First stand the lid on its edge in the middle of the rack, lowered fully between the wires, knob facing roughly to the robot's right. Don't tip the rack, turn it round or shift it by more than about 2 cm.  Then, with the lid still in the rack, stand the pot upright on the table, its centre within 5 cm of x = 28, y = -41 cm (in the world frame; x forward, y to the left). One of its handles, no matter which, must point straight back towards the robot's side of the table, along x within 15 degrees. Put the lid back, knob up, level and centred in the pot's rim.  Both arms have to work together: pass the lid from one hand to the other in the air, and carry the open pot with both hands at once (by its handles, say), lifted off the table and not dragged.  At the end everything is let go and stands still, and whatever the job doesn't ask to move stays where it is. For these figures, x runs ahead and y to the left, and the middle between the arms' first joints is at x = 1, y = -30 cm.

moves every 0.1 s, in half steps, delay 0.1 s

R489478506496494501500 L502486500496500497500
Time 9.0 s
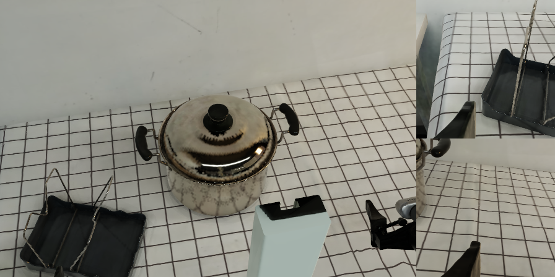C549 R576661359491534594598486514101 L431667329490537592599497512101

R476454509489488502500 L504472501495500497500
R449418529483478503492 L509446504489502494500
R430396545477472502492 L515426507485504491500
R409398565473468501491 L520416512484506489500
R399408576474468499494 L522416515484506489500
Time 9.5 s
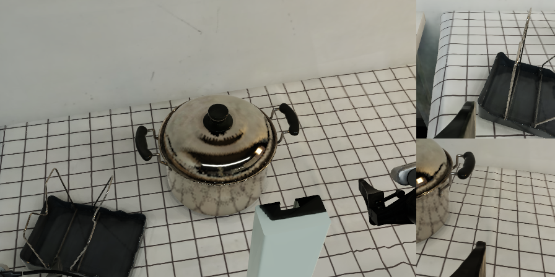C549 R566646365477545586595490530091 L432657330493544589599494511101

R386432581474470497493 L525420519484508489500
R381450584475472495495 L526420524484510489500
R374472581476474495493 L527422528486512489500
R368488579477474493495 L526422532488514489500
R360506570479474494494 L526424534488514489500
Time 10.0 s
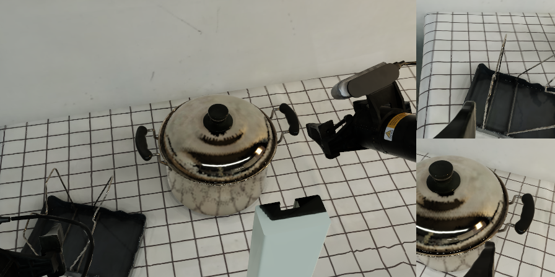C549 R539636384461561569586496552080 L437639334502554584599488505101

R357516563479474494500 L527424536488516487500
R363532552481476492495 L525430536490518488500
R371534541483478493500 L525434536492518488500
R403530527489484494500 L523452529496516491500
R431524517491490496500 L518466522497512493500
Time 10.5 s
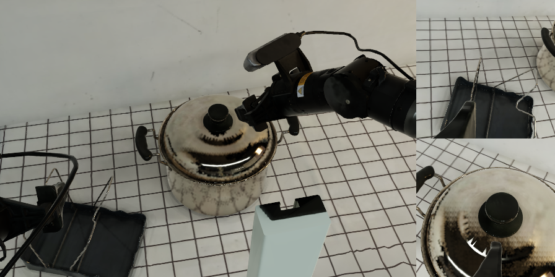C549 R515642394456571555578499563074 L441626340513558580598483496101

R464512507496494497500 L509482514499506496500
R481506502 L506490509
R490502500 L505494507
R494500501 L503494505
R494500501 L503494505
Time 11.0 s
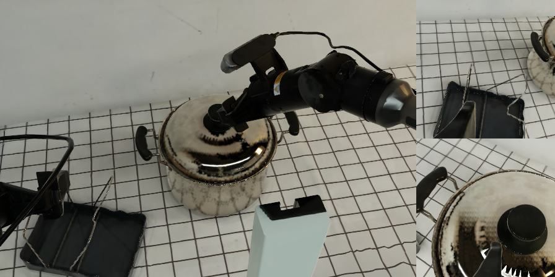C549 R511644394455572553576499565074 L442625341515559579598482495101

R494500501 L503496505
R494500501 L505496505
R494500501 L503496505
R494500501 L503494505
R494500501 L503496505
R494500501 L503496505
R496500501 L503496505
L503496505
L503496505
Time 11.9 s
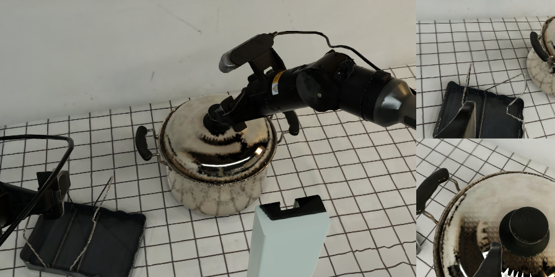C549 R510643394455572553576499565074 L442625341516559579598482494101

L503496505
R488520508498500500487 L503496505
R476540516498500500487 L503496505
R464558527500500500484 L503496507
R458564538504500503490 L503496505
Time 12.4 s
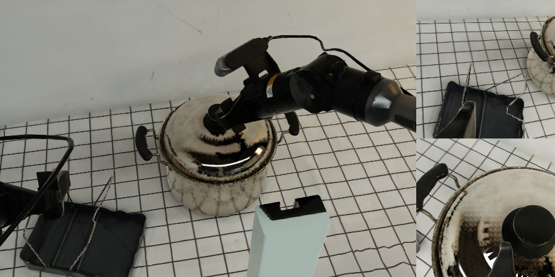C549 R508649396456574551576500565057 L442625341516559579598482494101

R467548534504500503494 L503496505
R476530526 L503496507
R487510516504500503460 L503496507
R492496511505500503460 L501496504
R495492507505500503464 L501496506
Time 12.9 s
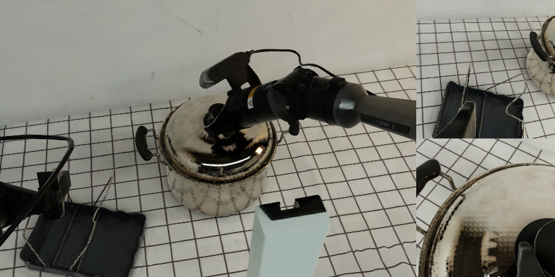C549 R504657400456574551576500565036 L442625341516559579598482494101

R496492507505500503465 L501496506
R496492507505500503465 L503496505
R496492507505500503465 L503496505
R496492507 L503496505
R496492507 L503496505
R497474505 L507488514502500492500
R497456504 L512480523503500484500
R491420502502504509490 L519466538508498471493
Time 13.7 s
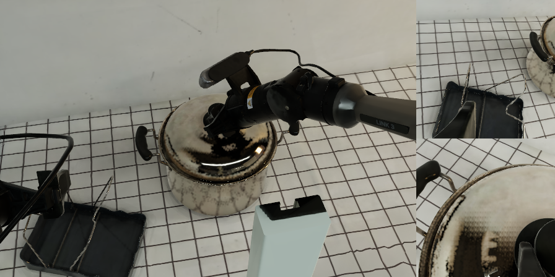C549 R503657400456574551576500565036 L442624342517559579598480494101

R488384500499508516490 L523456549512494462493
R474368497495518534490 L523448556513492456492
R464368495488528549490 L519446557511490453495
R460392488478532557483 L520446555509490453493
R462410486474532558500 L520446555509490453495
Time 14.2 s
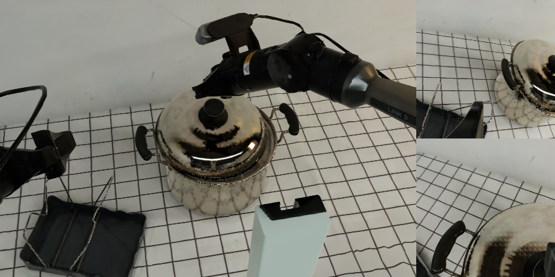C549 R497634402448565556582519554000 L447616352528548583589454496088

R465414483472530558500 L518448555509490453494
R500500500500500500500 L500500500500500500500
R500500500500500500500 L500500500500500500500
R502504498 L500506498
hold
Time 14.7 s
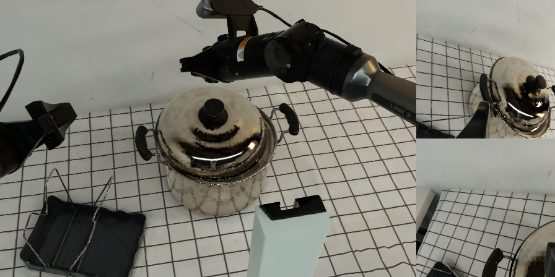C549 R493629401443561556582536545000 L448613356532544584583444498082

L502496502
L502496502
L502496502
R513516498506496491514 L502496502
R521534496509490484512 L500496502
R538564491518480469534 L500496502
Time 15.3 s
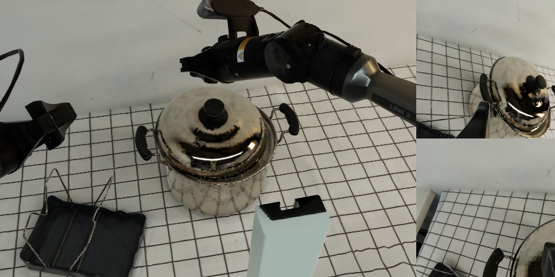C549 R494631401444562555582533546012 L448613356532544584583444498082

R551582488527472458525 L502496502
R552592496529470457531 L502496500
R542594504529472459520
R519574516522480472510
R497558526513488484500
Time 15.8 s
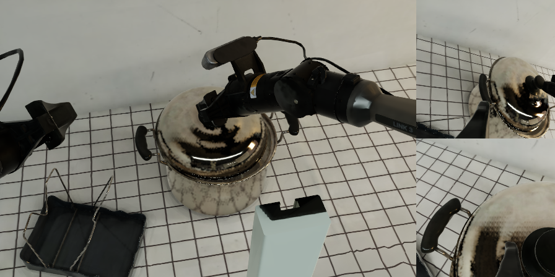C549 R501650400450567556576503565056 L448613356532544584583444498082

R491542525508494491500
R492530519
R498516512
R500508508
R503504505
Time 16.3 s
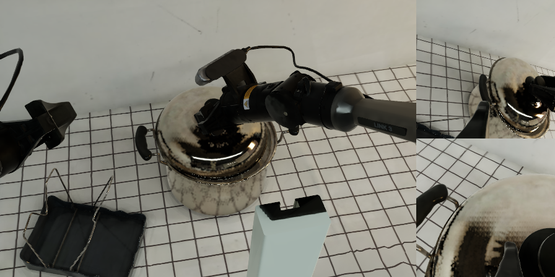C549 R500655402451567556575499566056 L448613356532543584582443498082

R503502505
R503502505
R503502505
R503502505
R503502505
R503502505
R503502505
R504500503
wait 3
R502498500500500500460
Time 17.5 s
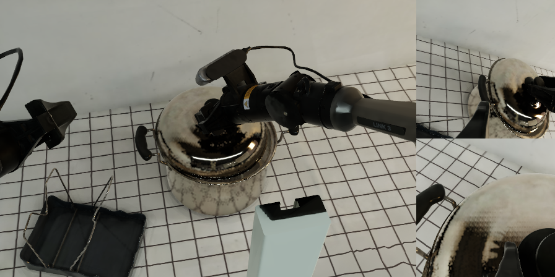C549 R500655403451567556575499566049 L448613356532543584582443498082

R502496502500500500460
R502496502500500500460
R500496500500500500465
R500496500500500500465
R500496500500500500465
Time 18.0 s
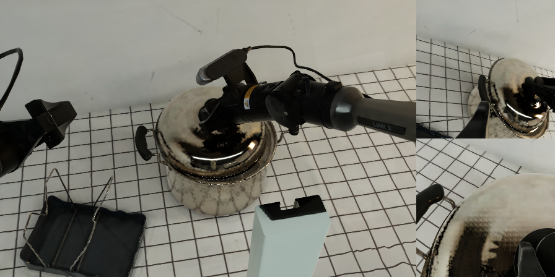C549 R500655403452567556575499566036 L448613356532543584582443498082

R502478498 L501496506501500496500
R503460496 L502490511502498490500
R499422494496504507490 L504480519504496482500
R493384493496508518490 L505474527503494476500
R479362492491518537490 L505472534504494472494
R465362493485526552490 L505470536502494470494
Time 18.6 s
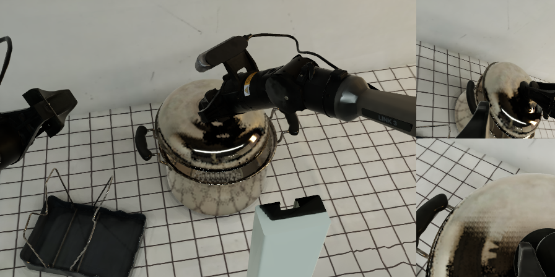C549 R500644403451567556578504563036 L449609359534537586575434499080

R459376490480530561490 L503470535502494470494
R456386487475530564490 L503470535502494470500
R455388481472528566490 L502472533502494472500
R455386479472526566490 L502474533502494472500
R458394477469524565490 L502474533502494472495
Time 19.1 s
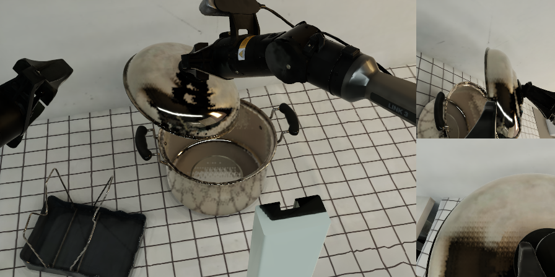C549 R492625404441555559580544540036 L450603366538529588559420501074

R462402474465522564490 L501476535502494470495
R465426471460522559490 L499476535500492469500
R466446467454520556490 L497476534500492471500
R466468465451520551490 L498476532500494471500
R466484465447520549490 L497478534500494471500
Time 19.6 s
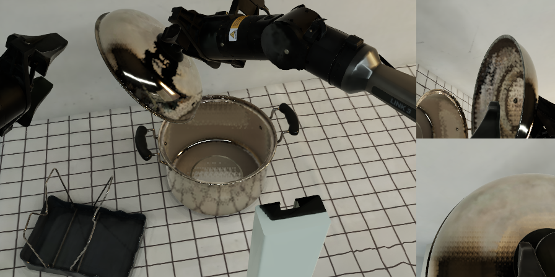C549 R485614400432547557562578509036 L450599373538521590541409504069

R466498465444520546490 L498480532500494471493
R466508467442520543490 L496480532500494471493
R470512467443520540490 L496482530499494473495
R472516466446518534490 L496484530499494475500
R479512471460514527490 L498488522500496482500
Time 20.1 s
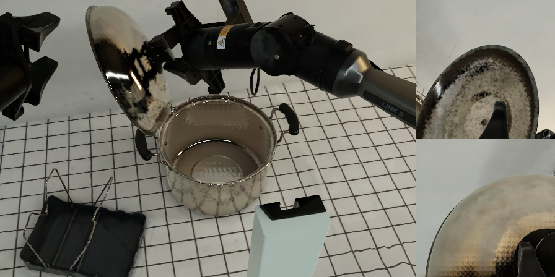C549 R479619395429549550536587466036 L449595380537514592520402506062

R484506476470510518490 L497492516498498487500
R489498484483504513490 L498494510499500494500
R493490486492502509490 L501496506
R492488488496500507490 L502498502
R494486489499498506490
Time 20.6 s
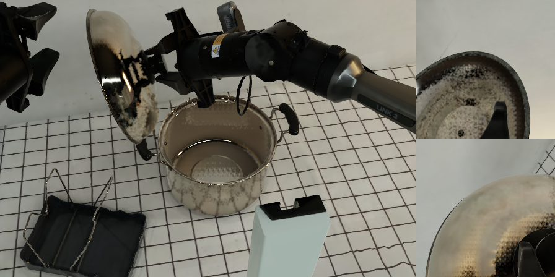C549 R478620393428551548531585456036 L449595381537513592516402507062

R494488489
R494486491
R496486491
R496486491
R496486491
R496486491
R496486491
R496486491
R495486493
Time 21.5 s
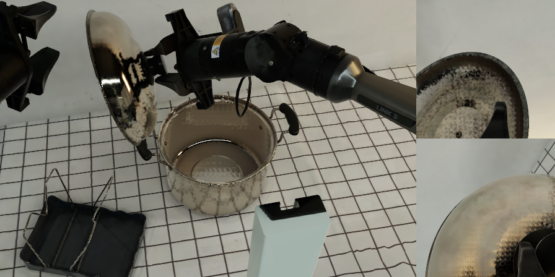C549 R478621393428551547531584456036 L449594382537512592516402507062

R497486493
R499486496
R500488498
R500488498
R500488498
R500488498
R500486498
R500486498
R500488498
R500488498
R500488498
R500488498 L512504513500498498495
R500488498 L524508523502496498495
R500490500 L536512542502492498488
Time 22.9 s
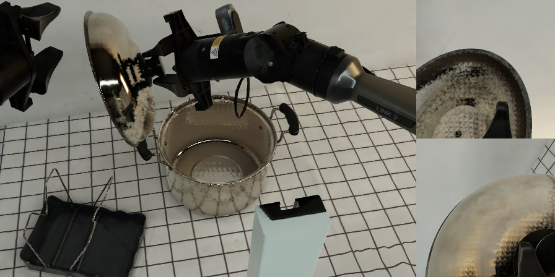C549 R477620392427550546530585456036 L453595384538512592516402506055

R500492500 L542516555502488498490
R500496500 L538516555502488498487
R500496500 L531510549502490498491
R500496500 L518504534502492498493
R502496500 L509500524502494498500
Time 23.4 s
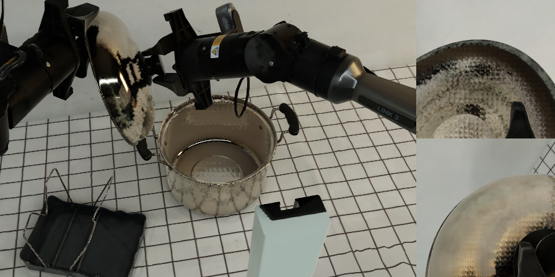C549 R477620392427550546530585456036 L462599393535512593515401507038

R502496500 L502498513502494500462
L496496507502496500463
L493496503502496500479
R501498504 L494500501499496496493
R503498507 L494500501499498494493
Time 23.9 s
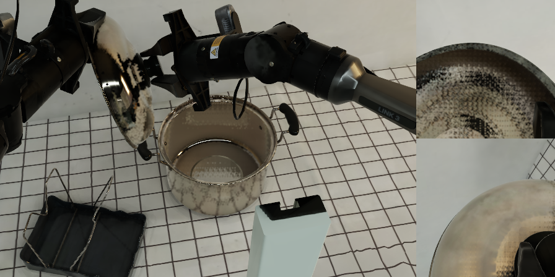C549 R477619391426550546529584455036 L462598394534511593518402505009

R503498507 L496500499497498493493
R503498505 L496500499497498493493
R501500504 L494500501497496493493
R501500504 L494500501497496493493
R501500504 L496500499497498493493
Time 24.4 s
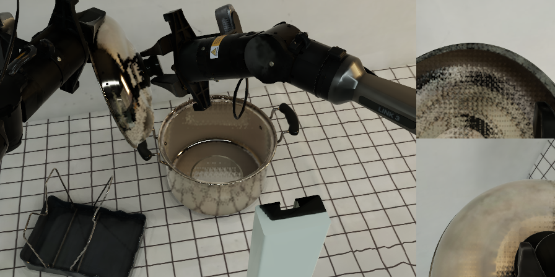C549 R477619391426549546529585455036 L462598394534511593518402505008

R503500505 L496500499497498493493
R503498505 L496502499497498493493
R503498505 L496502499497498493493
R501500504 L496502499499498494493
R501500504 L496500499499498494493
R503500505 L496502499497498493493
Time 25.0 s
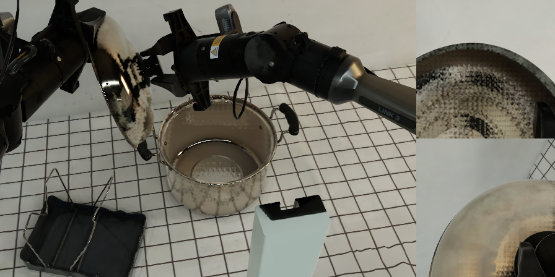C549 R477619391426549546529585456036 L462598394534511593518402504008

R503500505 L496502499497498493493
R503500505 L496502499497498493493
R501500504 L494502499497498493493
R502500502502500498531 L494502499497498493493
R502500502500500498531 L494502501497496493493
